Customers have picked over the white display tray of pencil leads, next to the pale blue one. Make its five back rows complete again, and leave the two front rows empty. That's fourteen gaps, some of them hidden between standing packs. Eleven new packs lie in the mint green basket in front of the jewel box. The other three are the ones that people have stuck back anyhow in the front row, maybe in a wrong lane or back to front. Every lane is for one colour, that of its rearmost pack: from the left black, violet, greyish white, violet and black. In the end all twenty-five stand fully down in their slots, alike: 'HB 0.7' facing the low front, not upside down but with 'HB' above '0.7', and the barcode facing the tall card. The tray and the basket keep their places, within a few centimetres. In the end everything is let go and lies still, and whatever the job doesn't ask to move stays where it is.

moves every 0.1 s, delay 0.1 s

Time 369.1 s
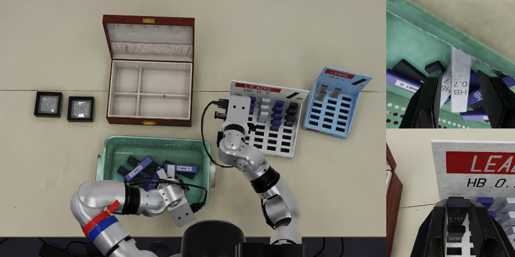C574 R522811361518547587598495482019e548799289 L481835307498598520411508455034e443774291

R501508500 L499503500
R501506501 L500502500
R500506501 L500502500
R500507501 L500502500
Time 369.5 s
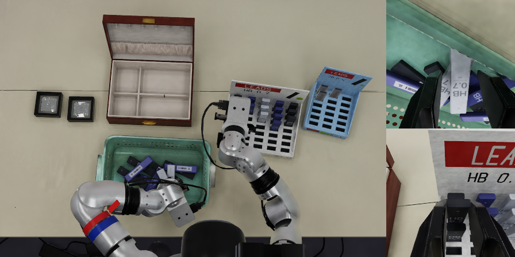C574 R523813361518547587598495482019e548799289 L481836307498598520411507455034e443774291

R500509501 L500502500
R501509501
R500508501
R500505501
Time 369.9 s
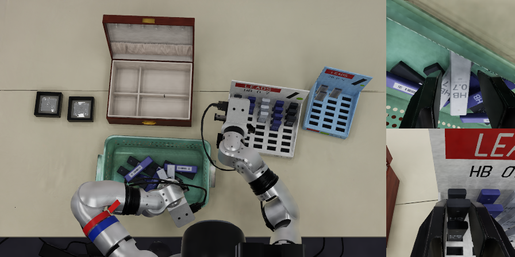C574 R523815361518547587598495482019e548800288 L481836307498598520411508455034e443775291

R500503500
hold
hold
hold
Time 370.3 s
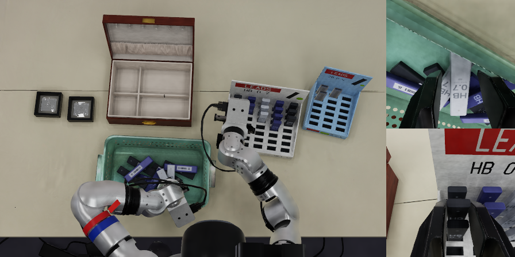C574 R523816361518547586598495482019e548800288 L481836307498598520411508455034e443775291

hold
R500501500499501500514 L500501500500500500474
R500501500499501500509 L500501500500500500474
R501501501500501500505 L500500500500500500487
L500500500500500500490
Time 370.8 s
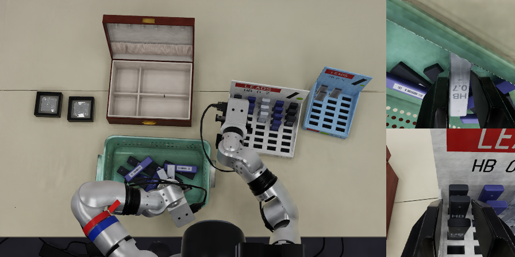C574 R522817361519547586598494482029e547801288 L481836307498598520411508455019e443775291

L500500500500500500490
L500500500500500500490
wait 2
R499489496 L500489500
R498480493 L500477500
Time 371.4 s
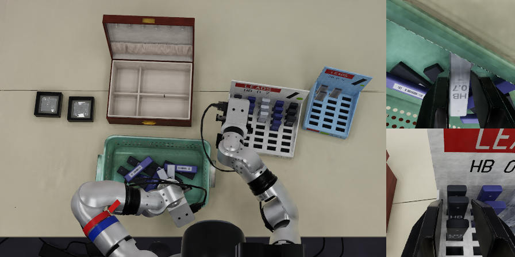C574 R523816361520547586598494481029e547800288 L481836307498598521411508455019e443773290

R493467496502496500500 L505461506505504499490
R492459501505494498500 L511453512509508497490
R487453508508491496510 L521456528518515495490
R484450512510489494510 L528463540525521493490
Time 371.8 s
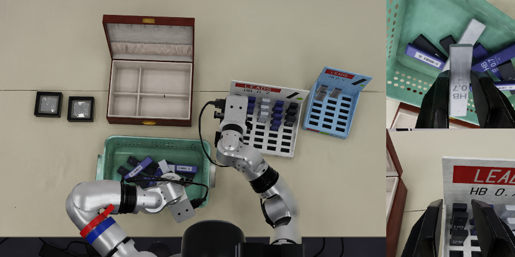C574 R520801361516540590599492486032e548795291 L484821312503595531408515464019e442768290

R484448513510487495506 L532467549531524494490
R486450511509485496500 L532465553534524495490
R491451500504481504500 L529465551537521501490
R494452491499477510500 L526466549538517506490e514507512
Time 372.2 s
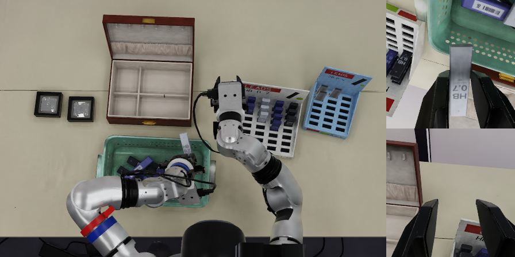C574 R514781365500527596599489503038e549785295 L496811328523576561404529500019e445766291

R499454479490480515500 L524467545539511512490e522509516
R501457471484484515500 L520465544540505515490
R503477474481498508500 L521459546540497516490
R506495482481510500500 L522454551538491515490
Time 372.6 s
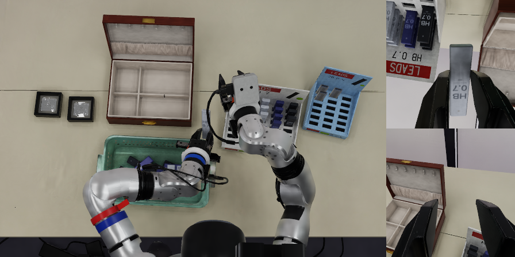C574 R515765357481537591598505519038e551775297 L506802341522546586402508520019e455768297

R505507491483515495500e474489505 L522453549531487511490
R506510497485516493500e475491504 L515454546525483507490
R505513506490510496500 L510462537517484503490
R506513514495507498500 L507468530512486500490
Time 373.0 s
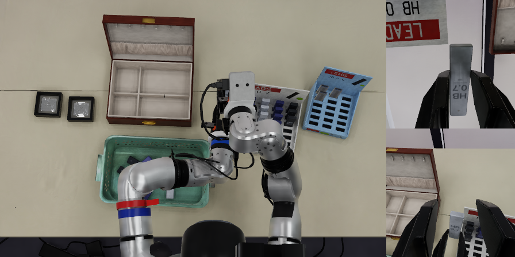C574 R515767356497553585600501502038e544771298 L517790354507519598401493508019e471768300

R504510512498503499500 L499478520507490499490
R501505506 L496485511504494499490
L495490505502497499490
L499492502
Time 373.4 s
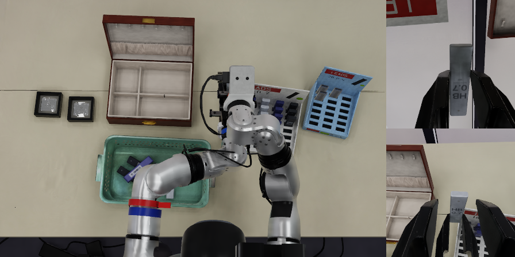C574 R516770359500554584600500499038e543770298 L518786359499514599400493500019e477768300

L499492502
L499492502
L499494501
L499497501
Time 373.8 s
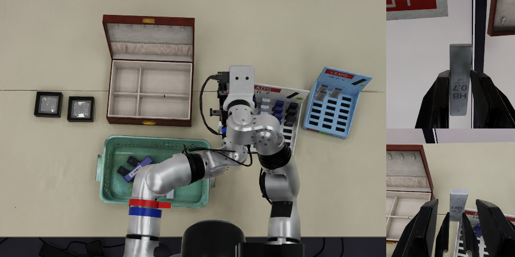C574 R516770359500554584600500500038e543770298 L518785359499513599400494500019e478768300

L499498501
hold
hold
hold
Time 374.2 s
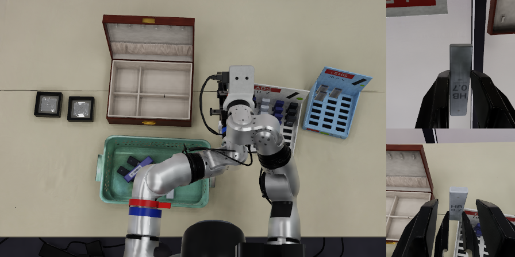C574 R516770359500554584600500500038e543769298 L518784359499513599400494500019e478768300

R501505506499501500500
R500510512498502500500
R502512515498503499500
R502512514497503499500
R501508508
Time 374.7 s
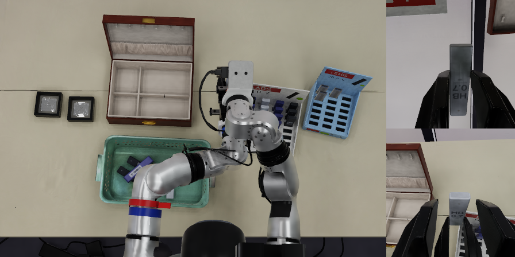C574 R516773363501557582600501498038e542768298 L518784359499513599400494500019e478768300

R501505504
R500502501500501500471
R500501500500501500471
R500500500501500500484
